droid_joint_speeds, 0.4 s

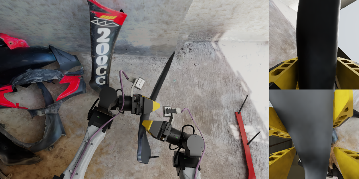R joints -3 92 54 41 -69 89, 397 -94 291, 39 92 2, 7 -1 -100, 94. L joints -23 129 111 15 70 -71, 466 -132 305, -4 -100 -2, -28 0 96, 73. Camera 342 -23 1026, 24 -5 -97, -1 -100 5

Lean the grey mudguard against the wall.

[0.00, 0.00, -0.01, 0.01, 0.01, 0.00, 0.64, 0.00, -0.01, -0.03, 0.02, -0.02, 0.00, 0.66]
